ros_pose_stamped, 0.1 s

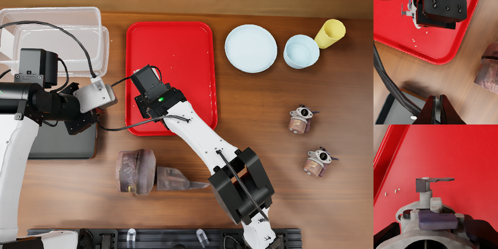R 418 55 72, 37 18 -91, 44 -90 0, 62. L 335 180 217, 17 -40 -90, -91 -42 2, 6. Camera 155 -10 877, 22 -4 -97, 0 -100 5
right_pose: {position: {x: 0.4182, y: 0.0546, z: 0.0719}, orientation: {x: -0.953, y: -0.220, z: -0.204, w: 0.046}}
right_gripper: {position: 0.0624}
left_pose: {position: {x: 0.3351, y: 0.1805, z: 0.2165}, orientation: {x: 0.824, y: -0.521, z: 0.183, w: 0.130}}
left_gripper: {position: 0.0064}

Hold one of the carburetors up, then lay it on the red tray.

right_pose: {position: {x: 0.4004, y: 0.0485, z: 0.0368}, orientation: {x: -0.962, y: -0.222, z: -0.158, w: 0.036}}
right_gripper: {position: 0.0218}
left_pose: {position: {x: 0.3400, y: 0.1816, z: 0.2195}, orientation: {x: 0.822, y: -0.522, z: 0.189, w: 0.126}}
left_gripper: {position: 0.0000}
